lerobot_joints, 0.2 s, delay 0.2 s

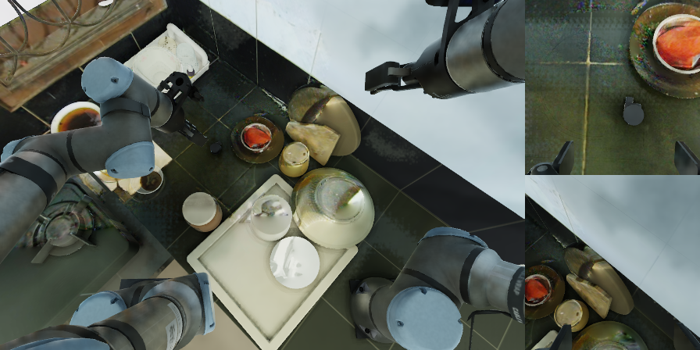R joints -42 -54 -111 -86 69 45, 376 -235 410, 48 -2 -87, -2 -100 1, 88. L joints -79 -84 -130 -44 75 51, 462 187 135, 25 -22 -94, -67 -74 0, 88. Camera 81 1 761, 37 -1 -93, -1 -100 0
{"right_j1.pos": -42.2, "right_j2.pos": -53.6, "right_j3.pos": -111.0, "right_j4.pos": -85.7, "right_j5.pos": 68.6, "right_j6.pos": 44.7, "right_grip.pos": 100, "left_j1.pos": -79.4, "left_j2.pos": -84.0, "left_j3.pos": -130.3, "left_j4.pos": -43.9, "left_j5.pos": 75.1, "left_j6.pos": 51.1, "left_grip.pos": 100}

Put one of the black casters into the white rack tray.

{"right_j1.pos": -42.2, "right_j2.pos": -53.6, "right_j3.pos": -111.0, "right_j4.pos": -85.7, "right_j5.pos": 68.6, "right_j6.pos": 44.7, "right_grip.pos": 100, "left_j1.pos": -82.3, "left_j2.pos": -86.6, "left_j3.pos": -131.9, "left_j4.pos": -40.7, "left_j5.pos": 75.6, "left_j6.pos": 51.9, "left_grip.pos": 100}
